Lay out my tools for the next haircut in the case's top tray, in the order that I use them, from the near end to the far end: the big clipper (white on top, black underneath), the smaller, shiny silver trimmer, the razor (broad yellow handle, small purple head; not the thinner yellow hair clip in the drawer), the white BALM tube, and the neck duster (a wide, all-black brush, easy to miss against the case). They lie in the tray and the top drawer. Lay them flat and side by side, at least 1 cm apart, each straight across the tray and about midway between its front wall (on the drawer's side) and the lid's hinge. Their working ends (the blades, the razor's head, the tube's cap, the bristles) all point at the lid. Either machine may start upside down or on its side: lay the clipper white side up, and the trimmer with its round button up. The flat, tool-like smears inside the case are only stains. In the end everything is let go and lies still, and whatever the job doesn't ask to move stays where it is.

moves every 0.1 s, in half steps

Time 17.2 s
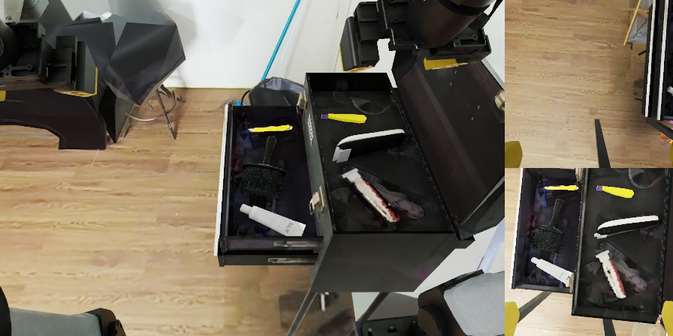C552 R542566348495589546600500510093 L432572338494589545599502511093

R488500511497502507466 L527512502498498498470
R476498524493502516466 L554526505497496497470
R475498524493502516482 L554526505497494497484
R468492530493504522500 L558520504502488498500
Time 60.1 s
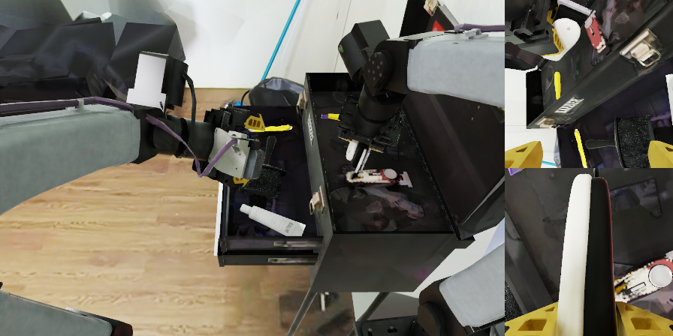C552 R548618362513593535591503460029 L501609346582549528479572434065

R430468497508434539490
R429466493508434539490
R430466487507432540490
R428466481504432538490
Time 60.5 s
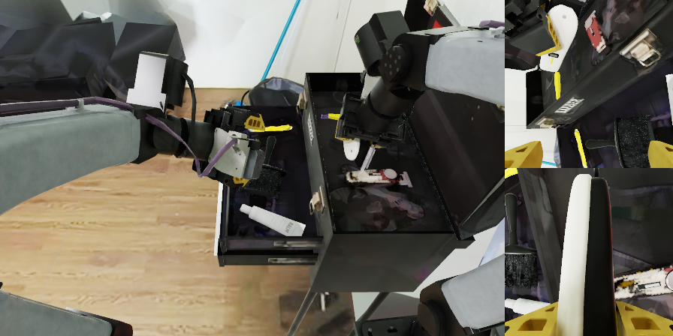C552 R544615360495594534598511484029 L501609346582549528479572434065

R428466479504432538490
R426460479505432540490 L519498514505508493500
R426450481507432543490 L541498528511516485500
R428444487509436543490 L560494540516524480500
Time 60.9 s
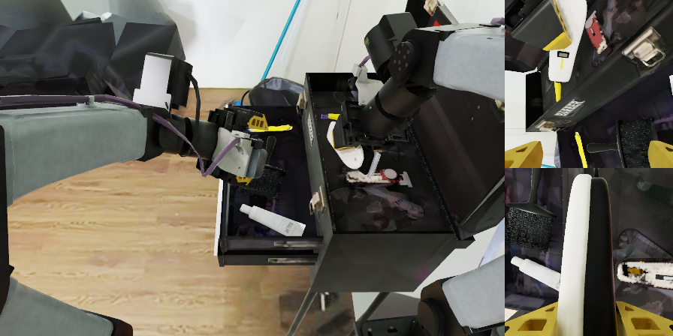C552 R541615355479595524598519508029 L503611349584548526479573435065

R429442493511444543490 L566484541520528477500
R434448496513450540490 L561472538522526477500
R440456497510458537490 L550468530522522477500
R444460498510464535490 L542472522518520480500
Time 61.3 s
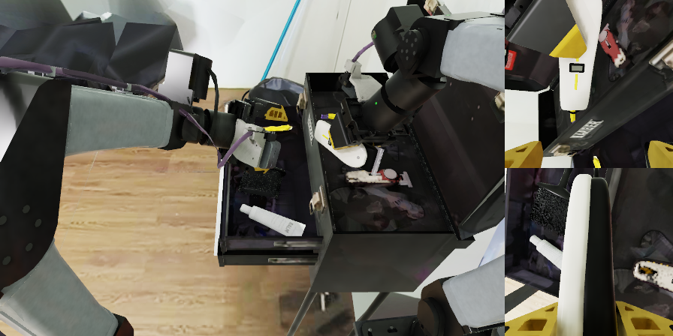C552 R538612354470593519594525524029 L511611354589540521479578442065

R447462501509470533490 L536478517515518482500
R448466505507474533490 L532482514511516485500
R450468507507476533490 L529484510510514488500
R450470507507478533490 L524486509508514488500
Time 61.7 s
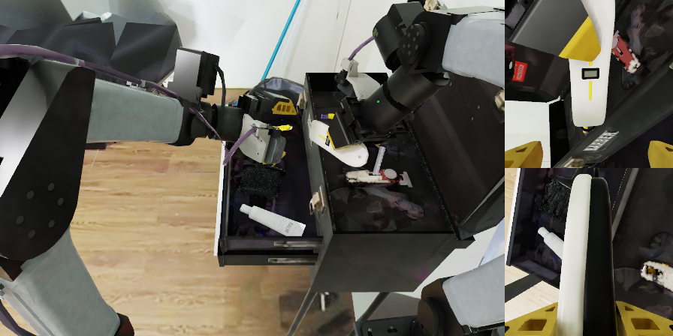C552 R536610352465592516590528533029 L515609357593533518480583448065

R452470506507480531490 L524488509508512490500
R452470506505480532490 L522490507506512490500
R453470508505482532490 L519492504506512490500
R453472510507484531490 L515492501505510493500
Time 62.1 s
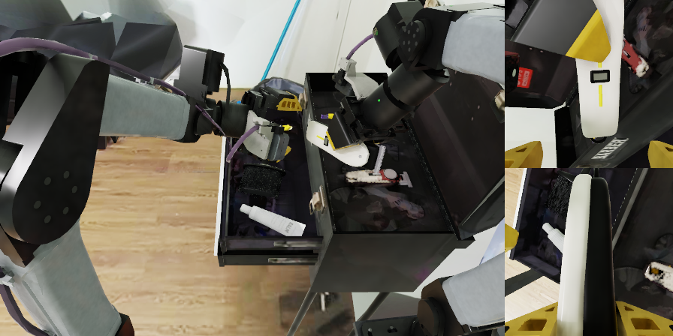C552 R535609352463592514588530537029 L518608359594530515481585450065

R455474510507486531490 L512492499503508493500
R457474509507488531490 L510492498503506495500
R457474509506490529490 L508494498503506495500
R457474509506490529490 L508496498501506496500
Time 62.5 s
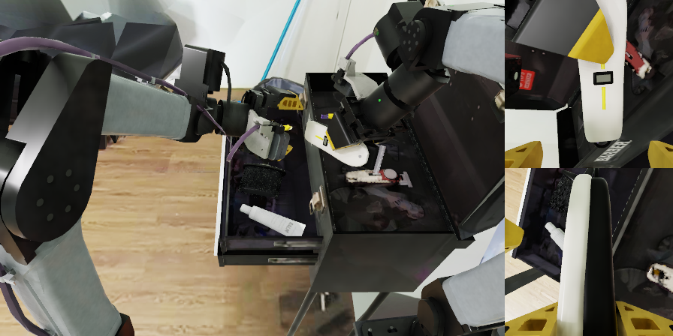C552 R535609352462591513587531538029 L518608359594529515481585451065

R459476509506490527490 L507496496501506496500
R463476510506492525490 L505498497
R468480511505494521490 L503498497
R473484510504496518490
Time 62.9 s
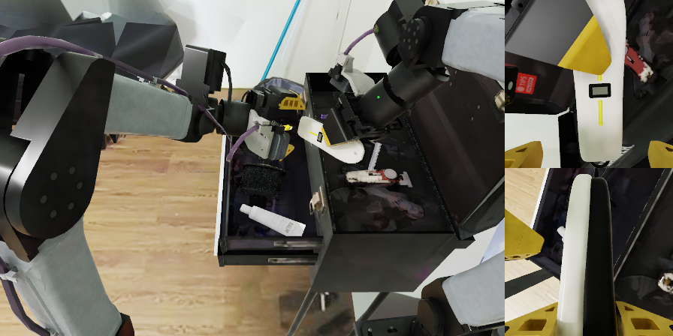C552 R532607353455588514584536541029 L519607359595528513482586452065

R480488504503496514490
R488492501502498510490
R494496499
hold
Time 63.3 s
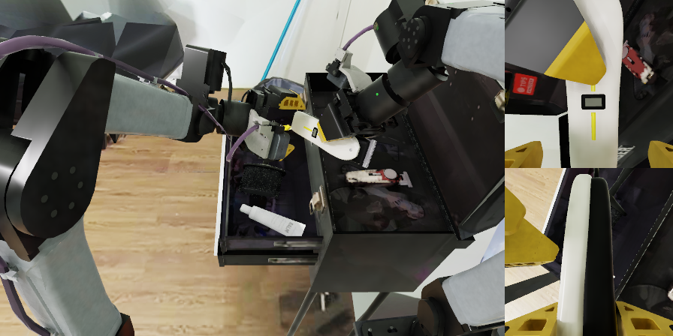C552 R530606353451586514581540542029 L519607359595527513482586452065

hold
R502502498
R502502498
R501502496
R502502498
R502502498
R502502498
R502502498
R502502498
R502502498 L518502498
R502502498 L532504497
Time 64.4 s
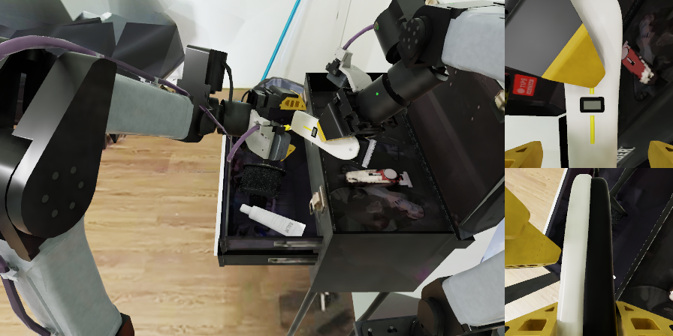C552 R530606353450586514581540542029 L520607358596527512481586453065

R502502498 L541504499
R502502498 L526504507
R502502498 L518502515498492502500
R502502498 L512504518498490502500
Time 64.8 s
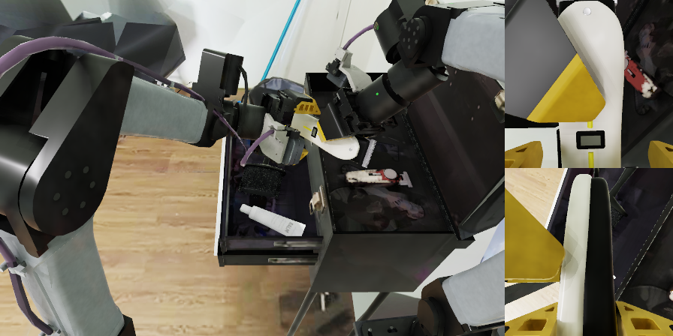C552 R530606353450586514581540542029 L526608357596527509480586453065

R502502498 L516504515498490502500
L515508513498492502500
L511506514498492500500
L510506516498492500500
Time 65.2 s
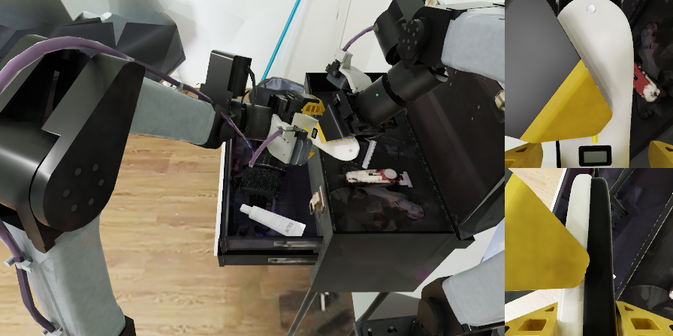C552 R530606353450586514581540542029 L528609357596527509480586453065

L512504516500492500500
L511502514500492502500
L507500513500492502500
L501500512500492502500
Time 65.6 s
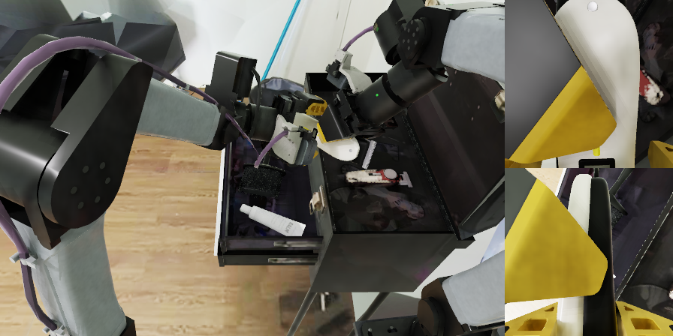C552 R530606353450586514581540542029 L530609357596527510480586453065

L499502513500492502500
L498502511498492502500
L498502511498492502490
L498502509498494500490
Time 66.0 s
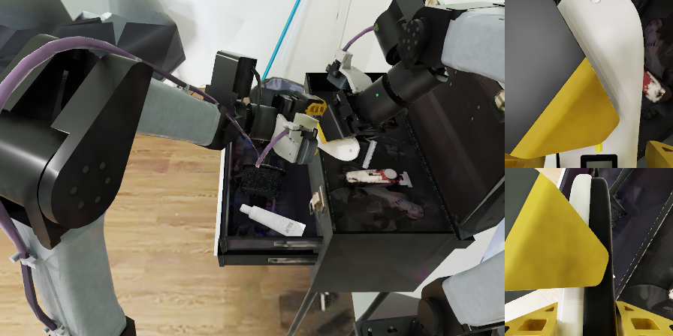C552 R530606353451586514581540542029 L530610358595528512481586452059

L499500506500496500481
L499500504500498500481
L498502500500498500481
L500500500500500500481
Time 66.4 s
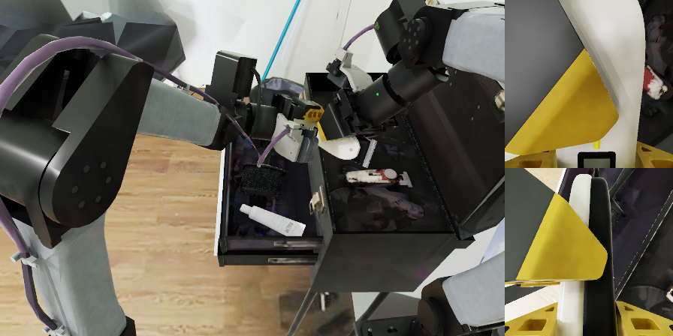C552 R530606354451586515582539543029 L530610359595528513481586452038

R499502496 L500498498500500500481
R499502496 L500498498500500500490
L500500498500500500490
L500500498500500500490
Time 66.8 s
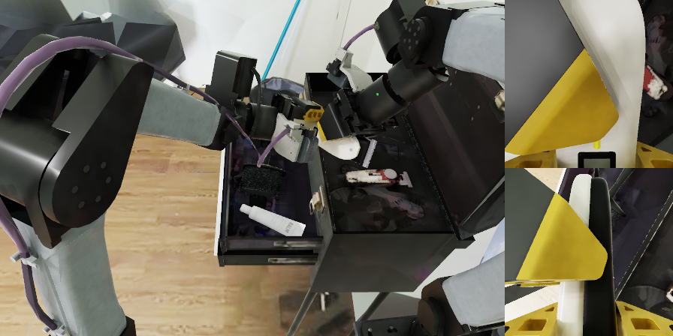C552 R530606354451586515582539542029 L530610359595528513481586452038

hold
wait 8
R500502498498500500522
R500502498498500500522
R500500498498500500516
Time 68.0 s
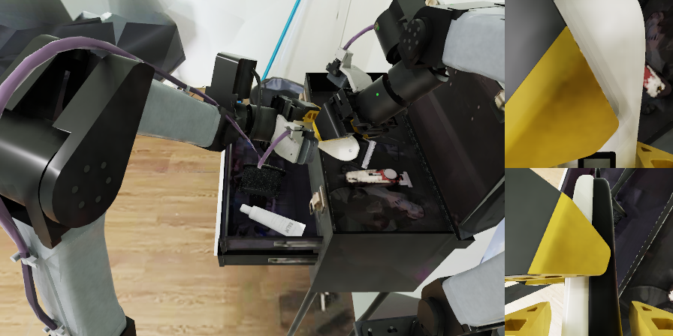C552 R530606353450585515581540543048 L530611359595529514481585451038

L502492498
L502492498
L502492498
R511488495 L502492498
R521474493 L502492498
R533450491 L502492498
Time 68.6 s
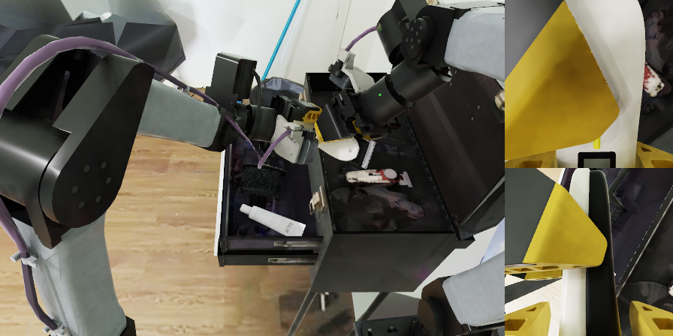C552 R531605352450586513582541541049 L530611359595529514481585451038

R541426493 L502492498
R537440508507488494500 L502492498
R531470518506478490500 L502492500
R528504535504468483500 L511498494493496506490
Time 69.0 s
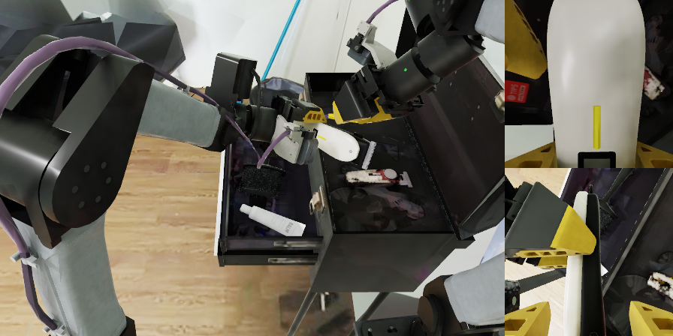C552 R536596355451586516581537545049 L530611359595529513481585451038

R535528550503462477500 L520502489486488511490
R542538562504458472500 L531506481476480522490
R549536565508458470500 L537504482473472526490
R551534565509456467500 L536496486470466531490
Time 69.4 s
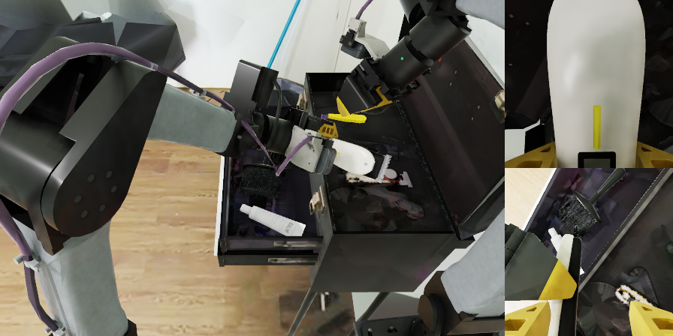C552 R540599365456589511574529560049 L536616353591540511475575438038

R552534562509456467500 L531486493472462533490
R554536562509454465500 L528484496473458535490
R556538561507454466500 L525488494473458535490
R553538556505458468500 L523494491471458535490
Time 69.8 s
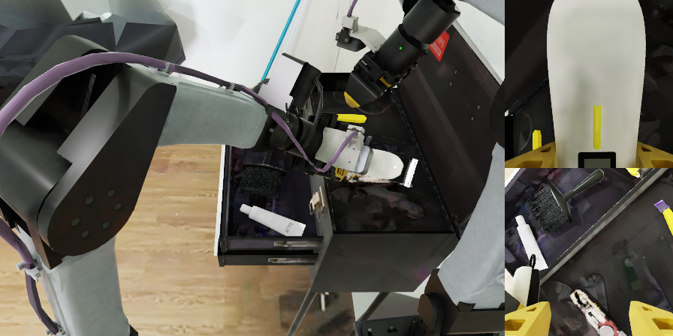C552 R546602376466593510563515576049 L543617348581556514472559424038

R551536548504462471500 L520496489469458535490
R540530526499474476500 L521502491469458537490
R531524510496482482500 L520514489467458538490
R522522499493490487500 L520532488464458541490
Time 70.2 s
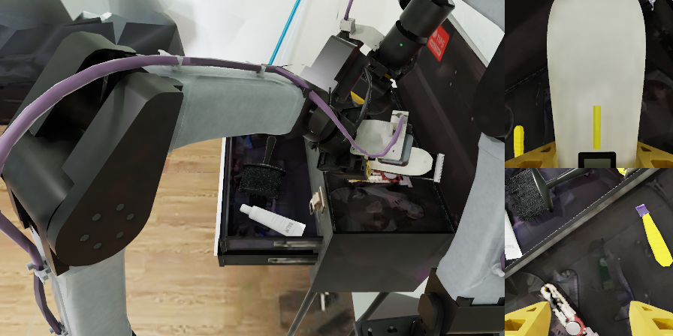C552 R549604380471595510554508583049 L550614345571569516477543413038

R518520500494494489500 L517546482461458545490
R519520502494496491500 L512546481461458547490
R517520502494498491500 L512540481465460545490
R515518501494498493500 L512540479465460545490
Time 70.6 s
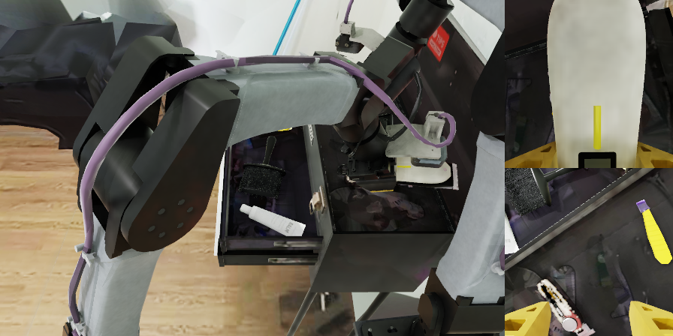C552 R550605380474596508553508584049 L557618340556582510486522403038

R510512500495500495500 L509546477465460545490
R506504499 L502572479470466541490
L491590479476472538490
L482596483481476535490
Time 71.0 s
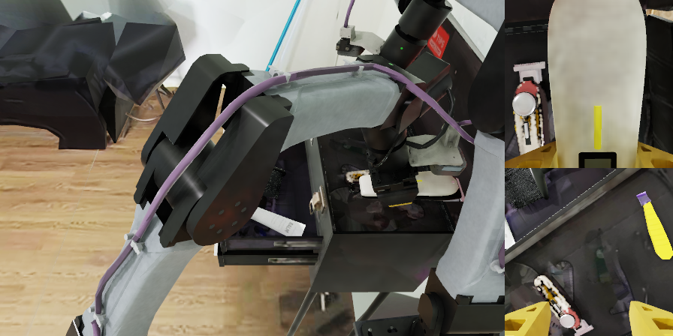C552 R551607380476597506553508584049 L561626336543590502497504400038

L482570494489482527490
L486552503498488519490
L490538508505494513490
L490538510506496511490
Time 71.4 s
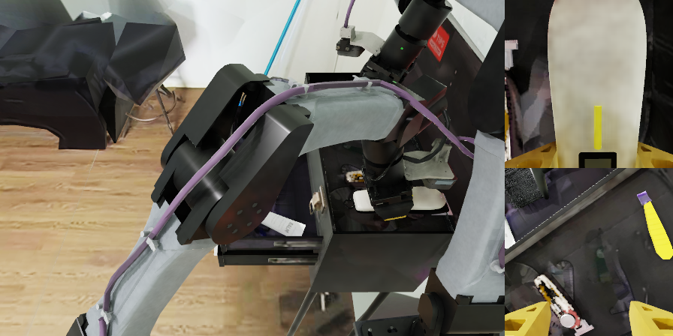C552 R551607380476597506553508584049 L560633335538593499502498400038

L492546510506498511490
L490550510506498511490
L487548507506498511490
L485548505506498511490
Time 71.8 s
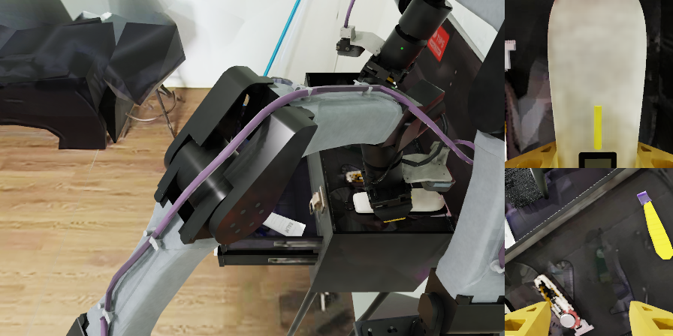C552 R551607380476597506553508584049 L560636335538593499502498400038

L485546507506498511490
L488546509506500511490
L490546508506500511490
L487544507506500511490
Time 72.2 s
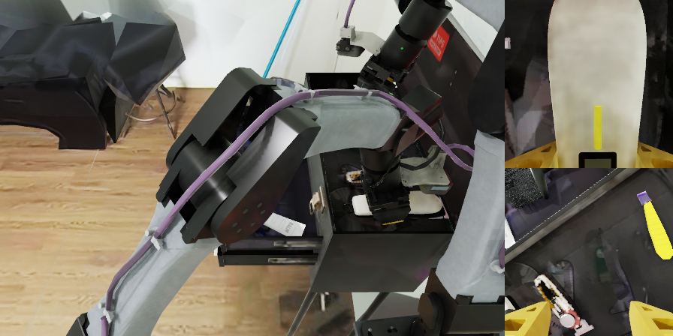C552 R551607380476597506553508584049 L561638335538592499503498400038

L485540505506500511490
L485534505506500511490
L485532505506500511490
L485530507506500511490
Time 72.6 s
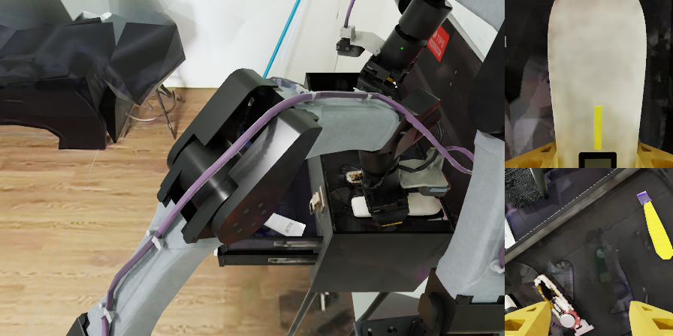C552 R551607380476597506553508584049 L560639335538593500503499400038

L485530505506500511490
L487528505505500511490
L488520503504500507490
L494510501
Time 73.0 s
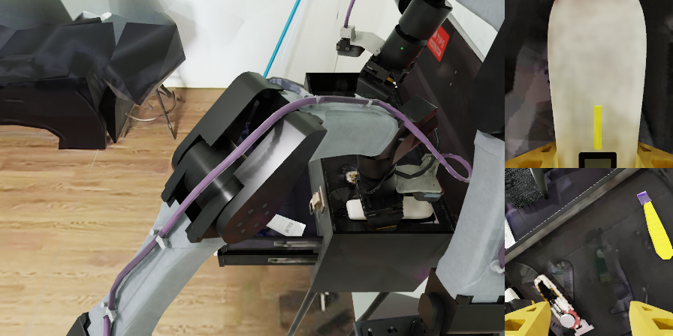C552 R551607380476597506553508584049 L559643336534594501503500400038

hold
L500496500
L500496500
L498496500
L498496500
L498496500
L498496498
L498496498
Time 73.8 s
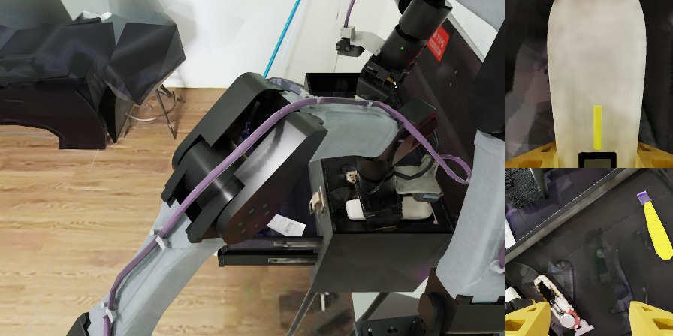C552 R551607380476597506553508584049 L559643336534594502503501400038

L498496498
L498496498
L498496498498500502515
L498496498498500502515
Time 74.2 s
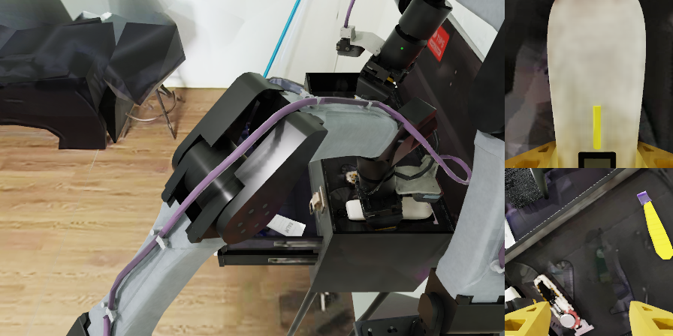C552 R551607380476597506553508584049 L559643336534594502503501400046

L498496498498500502511
L498496498
L498496498
L500496500
L498478498
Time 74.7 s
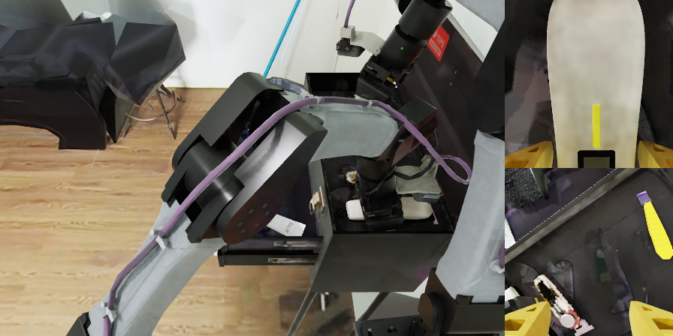C552 R551607380476597506553508584049 L559643336534594502503501400051

L495464497
L495440497
L495414497
L500406500
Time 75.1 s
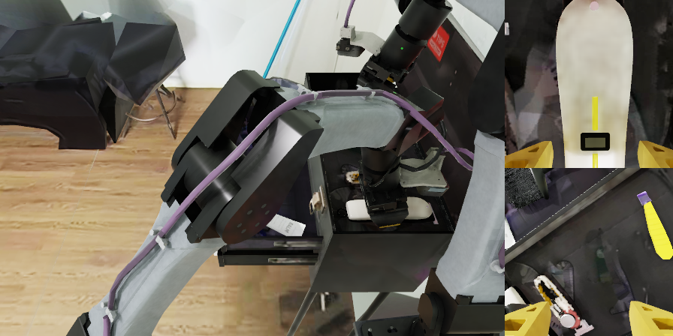C552 R551607380476597506553508584049 L559637336533594502503501400051

L487400499502496498500
L472404496500492500500
L464410495498490500500
L445418500500480500500
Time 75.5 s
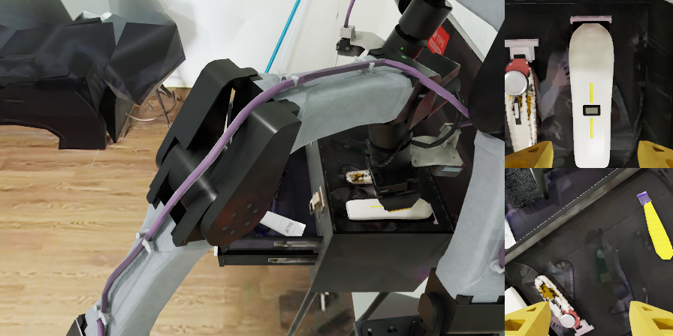C552 R551607380476597506553508584049 L558623335535594503503502400051

L429428501500472500500
L413438505500464500500
R486512513502494498500 L400456511500458502500
R475522526501486496500 L399470514498456502500
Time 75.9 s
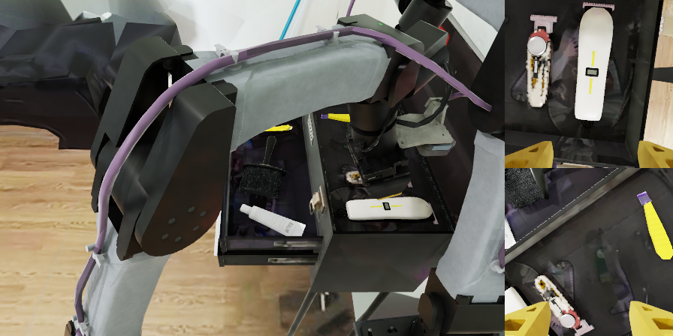C552 R551607381476597506553508584049 L546612334535593508515503401051

R465534538503482495500 L399478514498454502500
R463550555504472491500 L403476515500454500500
R465562563504466489500 L405474516503454497500
R473566573508462488500 L408472518503454495500
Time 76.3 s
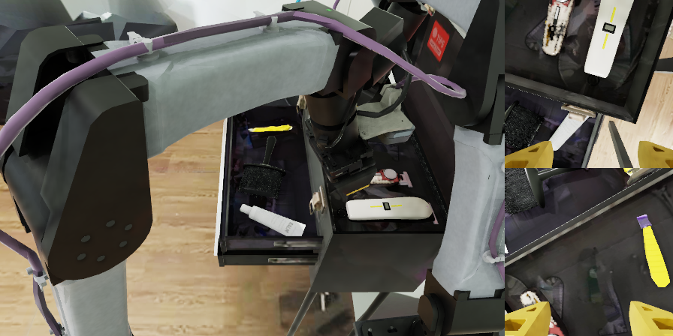C552 R546613387476597504544508590049 L531607334532594514533503406051

R500566574509462486500 L408472518505456495500
R523566569509462484500 L410472520505456495500
R539564567509462484500 L410476518505456497500
R549558557507464484500 L407476516503454497500
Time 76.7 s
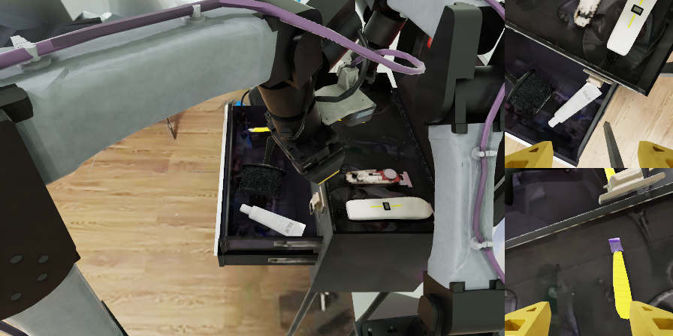C552 R546621399478597505528501596049 L518601335531592522550504413051

R562554542502468483500 L404478513502454498500
R566552531499472484500 L400482510500454500500
R548540514495478487500 L399484506498456500500
R527532500494484489500 L398486502498456502500
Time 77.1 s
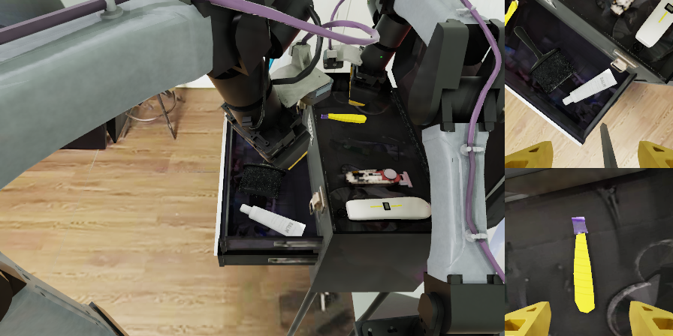C552 R554626406480598507518496598049 L505595337529591530565504425051

R512524487492488490500 L398486502498456502500
R506518489492492492500 L398486500497456503500
R506518490492494492500 L396488500496456501500
R506518490492496492500 L397490498496458501500
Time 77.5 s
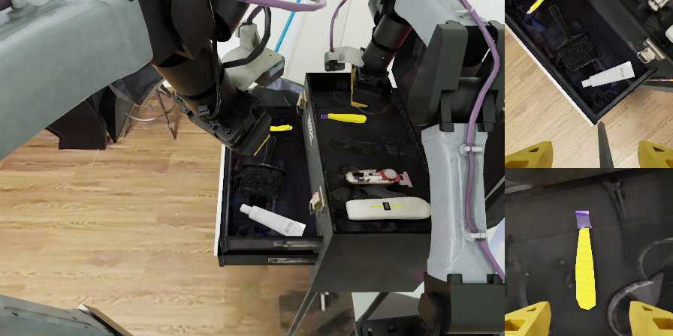C552 R555626405482598506515497599049 L490590338523590536579504438051

R505518493494496493500 L399490497496458501500
R505516493495498495500 L401488495496458501500
R501510496 L401488497496458501500
R499508496 L401484497498460500500
